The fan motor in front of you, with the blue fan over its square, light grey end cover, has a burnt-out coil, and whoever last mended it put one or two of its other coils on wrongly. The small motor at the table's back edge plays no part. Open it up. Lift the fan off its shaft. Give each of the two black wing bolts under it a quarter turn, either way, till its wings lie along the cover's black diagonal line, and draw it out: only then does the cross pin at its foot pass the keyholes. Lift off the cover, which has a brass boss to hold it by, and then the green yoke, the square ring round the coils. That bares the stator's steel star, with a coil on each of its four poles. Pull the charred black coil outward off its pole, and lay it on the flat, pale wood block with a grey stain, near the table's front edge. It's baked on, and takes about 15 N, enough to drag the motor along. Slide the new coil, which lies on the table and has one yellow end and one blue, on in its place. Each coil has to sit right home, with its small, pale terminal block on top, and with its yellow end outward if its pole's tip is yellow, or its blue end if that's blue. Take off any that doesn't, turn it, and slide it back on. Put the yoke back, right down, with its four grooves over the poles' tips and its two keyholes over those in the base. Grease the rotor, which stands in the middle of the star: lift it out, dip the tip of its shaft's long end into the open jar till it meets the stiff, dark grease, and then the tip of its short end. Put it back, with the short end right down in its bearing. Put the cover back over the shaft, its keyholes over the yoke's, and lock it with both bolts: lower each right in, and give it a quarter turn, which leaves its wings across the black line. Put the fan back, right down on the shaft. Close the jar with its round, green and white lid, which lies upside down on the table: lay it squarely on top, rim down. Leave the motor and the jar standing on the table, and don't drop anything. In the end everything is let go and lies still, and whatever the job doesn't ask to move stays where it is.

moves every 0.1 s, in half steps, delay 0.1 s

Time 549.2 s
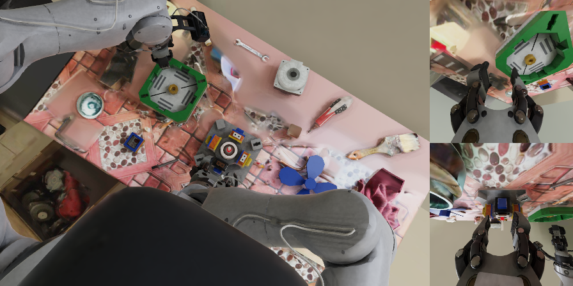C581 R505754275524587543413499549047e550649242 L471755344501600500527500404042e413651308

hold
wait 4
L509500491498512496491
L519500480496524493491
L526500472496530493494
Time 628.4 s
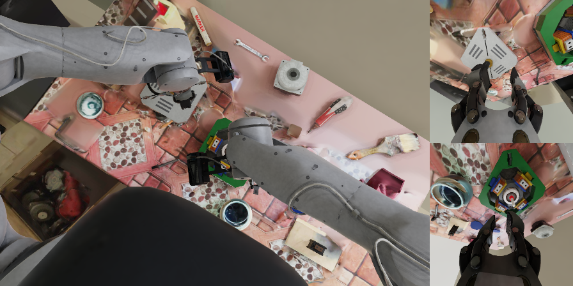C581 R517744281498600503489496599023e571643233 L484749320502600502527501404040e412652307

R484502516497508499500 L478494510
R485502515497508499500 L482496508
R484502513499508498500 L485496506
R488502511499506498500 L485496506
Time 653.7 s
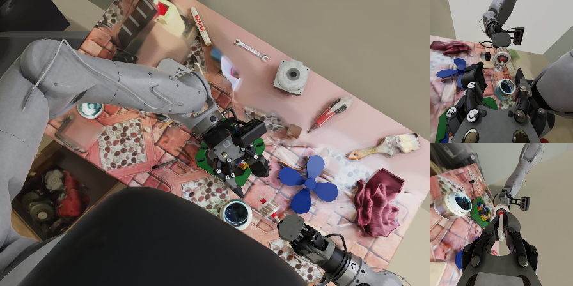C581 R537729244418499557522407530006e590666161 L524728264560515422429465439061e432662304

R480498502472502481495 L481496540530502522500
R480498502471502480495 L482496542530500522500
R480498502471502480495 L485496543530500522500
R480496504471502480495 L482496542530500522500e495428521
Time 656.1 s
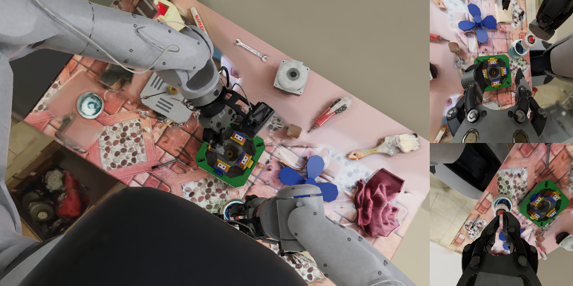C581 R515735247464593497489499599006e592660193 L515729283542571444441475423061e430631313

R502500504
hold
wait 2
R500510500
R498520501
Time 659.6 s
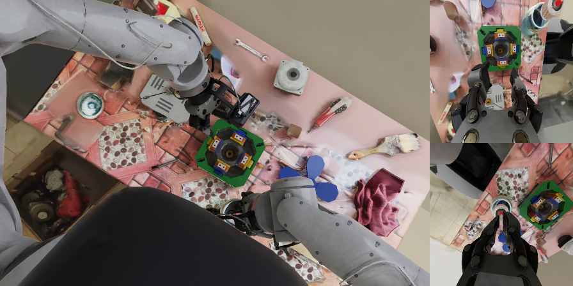C581 R515736250465594496489500599006e592652203 L502739298531587462446483418040e428628313

R496486559502504499495 L456528545518498515500e486508499
R495494569503506501495 L454530550520498516500e484512500
R495498569503506501495 L459530545517498514500
R493500566503506501495e476488547 L459532545517498514500
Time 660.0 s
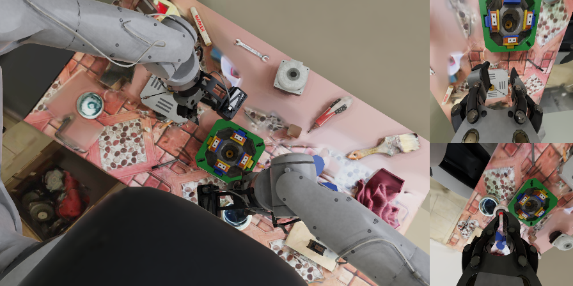C581 R514735262465594498493500600006e589651211 L494744307521594474448488415040e426629313

R492504568503506501495e472488549 L453534548519498517500
R495506566502504499495 L453532544519498517500
R495516557500504500495 L460530543517498514500
R493520549500506500495 L461526537514500513500
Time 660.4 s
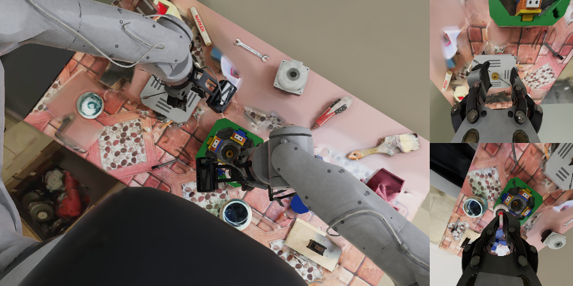C581 R513737275465593500496499600006e584650218 L486751317511598487451494413040e427630313

R493520538 L467524532513500511500e495516498
R491516530 L475520525509498509500e493516499
R494514526501502502495e482494521 L480516518506498506500
R494506515e491486516 L486508512505500504500
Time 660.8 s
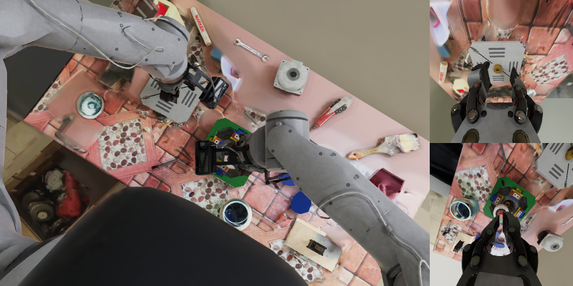C581 R512740281464593501499499600006e580652223 L480754323505600494451497413040e427632313

R501506511 L490506510505500504500
R501506513 L488508511505500504500
R498508513500502500495 L488510511505500504500
R497508511 L485510510505500504500
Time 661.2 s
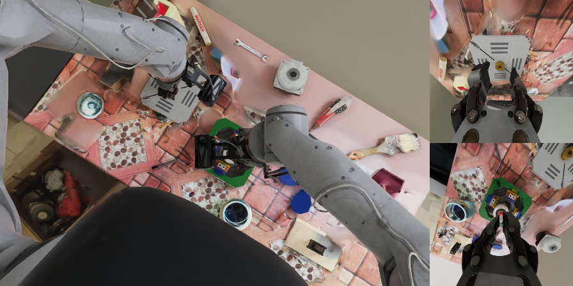C581 R512741284465593501500498600006e578650225 L479755325503600497451499413040e427632313

R496508509e492488514 L487508509505500504500
R497508511e490484515 L487508509
R502504508 L490508508502500504500
R501500506 L493506504
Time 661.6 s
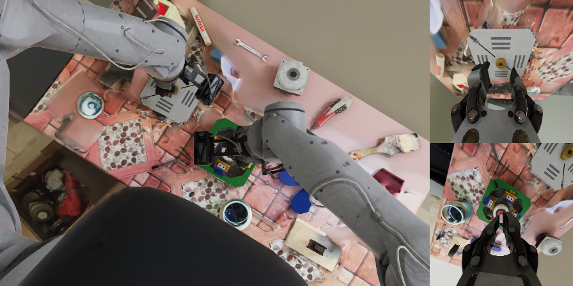C581 R512743286464593501500499600006e576649227 L477757327501600500452500413040e428632313

L496502500
L496502500
L497502499
hold
L496502500
L496502500
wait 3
L496518500
L496534500
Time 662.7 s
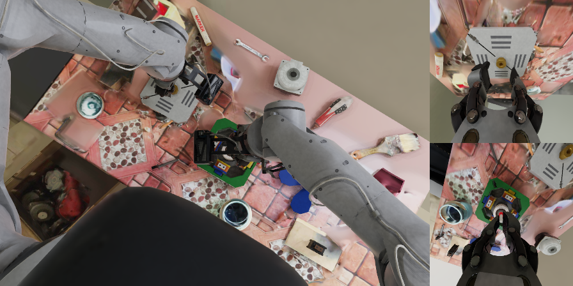C581 R512743286464593501500499600006e576649228 L476758327500600500452500413040e428634313

L496540497
L499536498
Re500486504 L500520500500500500460
Re500486504 L500506500502500499460
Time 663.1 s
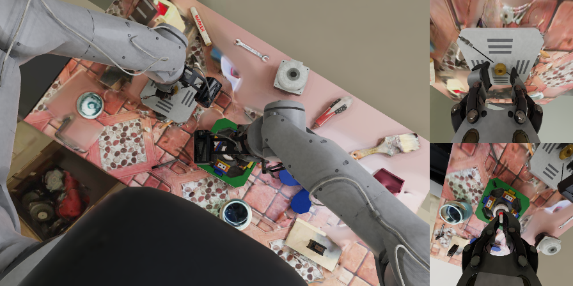C581 R511743286464593501500499600006e576649228 L476764327500600500452500413026e430638313

L501500502502500499475
L502500499500500500477
L502500499500500500477
L500500500500500500477
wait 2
R502506499500502500495
R502512499
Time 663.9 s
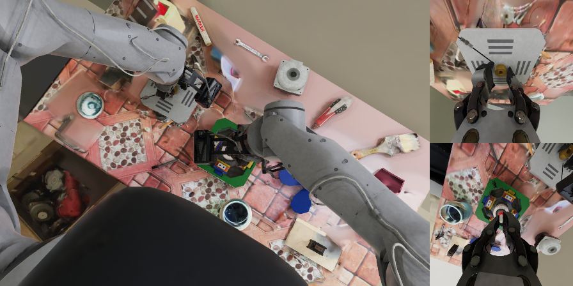C581 R512743286464593502500498600006e575648228 L476764327500600500452500413024e430638313

R501518497 L502486499
R499518498 L502476499
R498514496e495496507 L503472501
R498510496e495490507 L503482501
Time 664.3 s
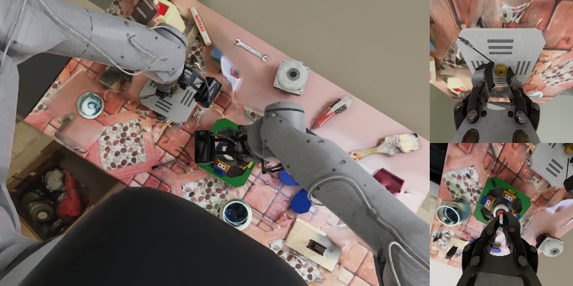C581 R511746286464593502501499600006e575649229 L476761327500600500452500412024e429636313

R502506499 L502484499
R501506502 L502484499
R500506500 L503482501e485494501
R500508500 L503482501e484496500
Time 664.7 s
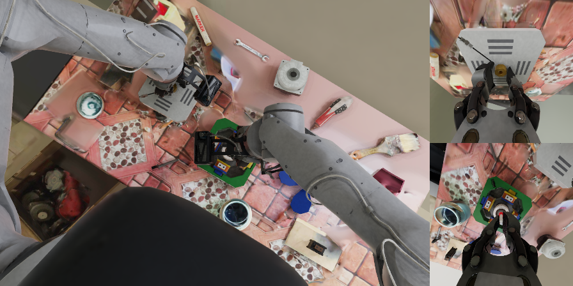C581 R512747286464593502501498600006e574648230 L475759327499600500452500412024e428634313

R499508498 L504482500
R499508498e497492506 L503486496
R501506497e497490506 L504490500
L504494500
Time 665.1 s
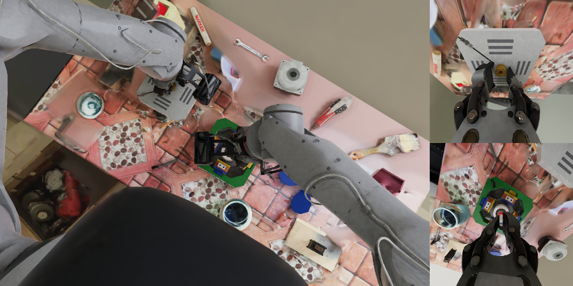C581 R512748286464593502501499600006e573648230 L475756327500600500452500412024e426633313

L504496500
L504496500
L502496499
L502496499
L503496501
L503496501
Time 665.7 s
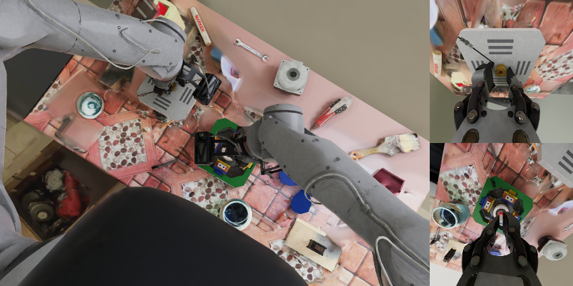C581 R512748286464593502501499600006e573648230 L476756327500600500452500412024e426633313

L503496501
L503498501
L504498500
L504498500
hold
R500506500
R500510500
R500514500
R499518498
R499512498
R499506498e494496506
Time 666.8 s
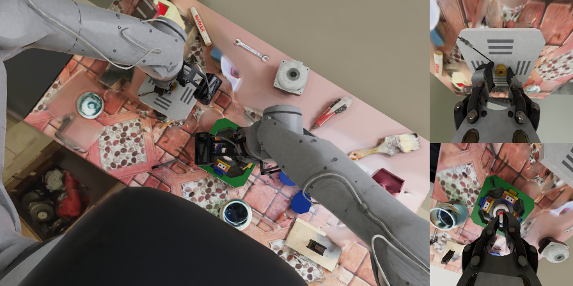C581 R512751286464593502501498600006e572648231 L476756327500600500452500412024e426633313

Re496494505
hold
hold
hold
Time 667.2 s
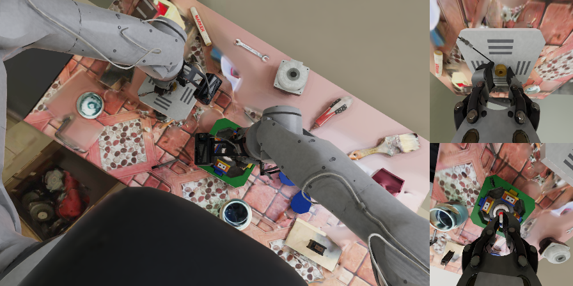C581 R512751286464593502501498600006e572648231 L476756327500600500452500412024e426633313

R500504500
R500508500
R498506501500500500515
R498504501500500500515
R499504498500500500511
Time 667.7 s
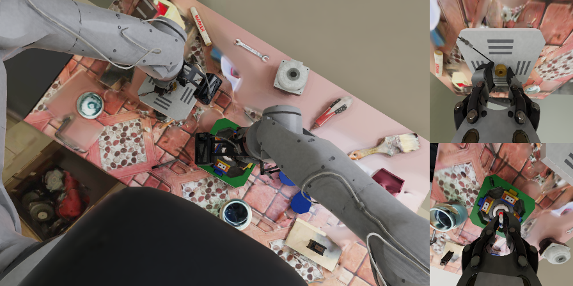C581 R512752286464593502501498600017e572648231 L476756327500600500452500412024e426633313

hold
hold
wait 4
R502474499
R504446498
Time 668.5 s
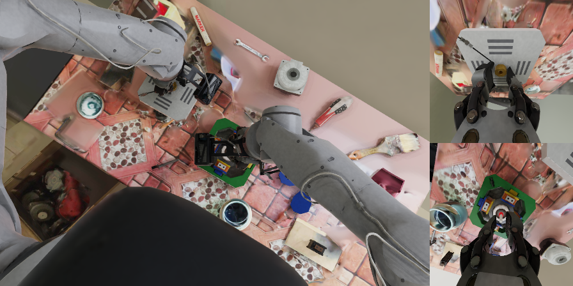C581 R511751285464593501501499600019e573647230 L476756327500600500452500412024e426633313

R530448488
R553466476
R557480471
R559484470
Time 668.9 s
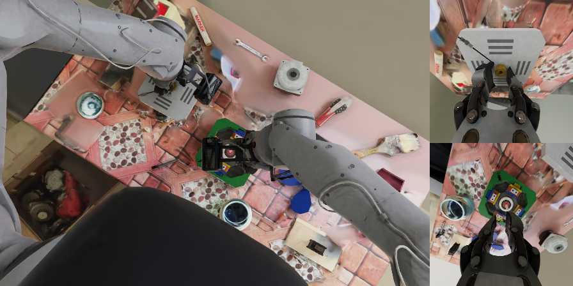C581 R518743281464593501500499600019e580642226 L476756327500600500452500412024e426633313

R561484466
R563486465
R562484464 L507494492
R564484463e533470457 L513488482
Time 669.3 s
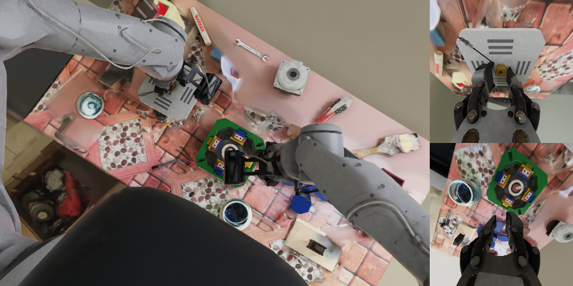C581 R530741274464593501500499600019e587638217 L476756326500600500452500412024e426633313

R563486465e529470457 L518488479
R564486467 L527482467
R565484464 L535474456
R562484464 L541472450
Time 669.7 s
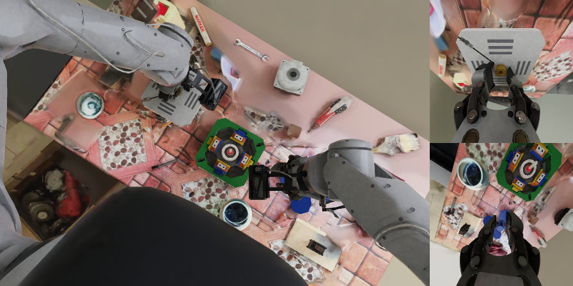C581 R542738266464593501500499600019e593633208 L481752320500600500452500412024e427631313

R562484464 L539472451
R562484464e518472454 L539472451e509500500
R561486466e513468461 L539472451e509504500
R561486469 L536476453499502498490
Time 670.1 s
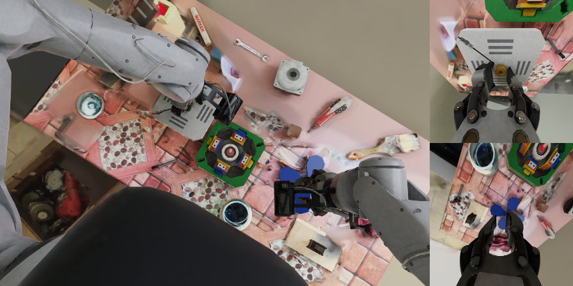C581 R553736258464593501500499600019e597629198 L489746311500600501452501412024e430630313

R553486471 L529480457
R542488477 L525482466
R533490482e501474486 L522484474
R526492486e498470496 L518488479
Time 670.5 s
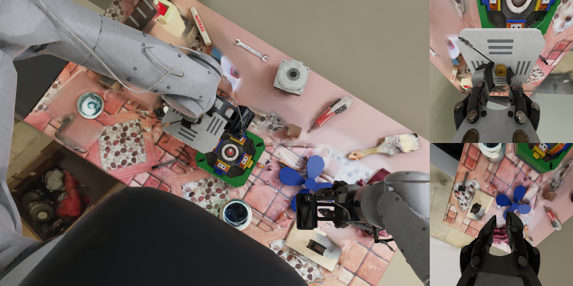C581 R562734253463593502501498600019e599626192 L494742304500600500451500413024e433629313

R521496493 L509494488
R514496497 L508494489
R515496494 L508494489
R517494493e495472507 L509494488
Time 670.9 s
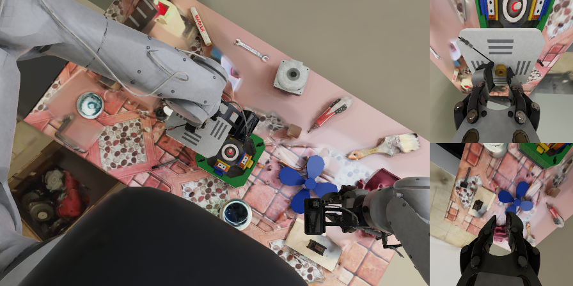C581 R565733251464593501500499600019e599622191 L496741301500600500451500413024e435629313

R517494493e492466514 L509494491
R519494494 L508494489
R515496494 L508494489
R511496496 L505496493
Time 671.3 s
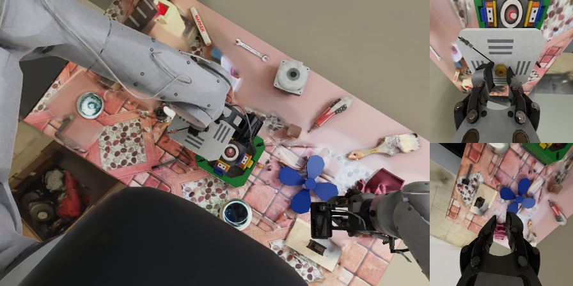C581 R567733250464593501500499600019e598619192 L497740299500600500451500413024e436629313

R506498499e494482510 L503498496e496508500
R503498501e494484515 Le496508500
R504498500 L500502496
R502498504 L499502498
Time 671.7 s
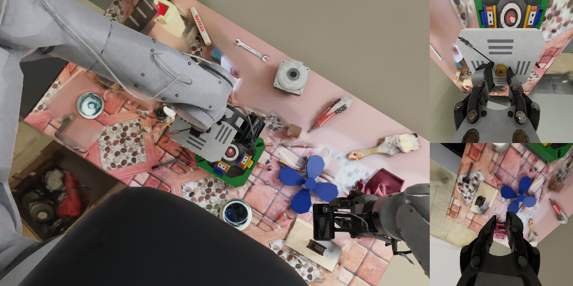C581 R568732249464593502501499600019e597617193 L498739299500600501451501413024e436629313

R502498504
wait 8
L512500489
L526500477
L541500459
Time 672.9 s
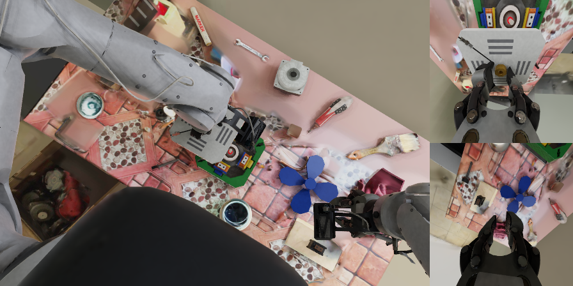C581 R568732249464593502501498600019e597617193 L500739297500600500451500413024e438630312

L550502454
L540502464
L532504471
L529506475e525524491
